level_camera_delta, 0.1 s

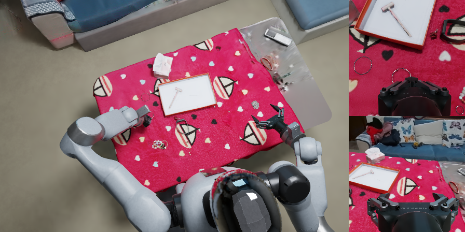R 403 1241 318, -39 58 71, 86 -3 50, 102. L -135 1465 323, 29 94 20, 51 3 -86, 2. Camera 1479, 0 97 23, 100 0 0

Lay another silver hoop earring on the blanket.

L501499502501500500498
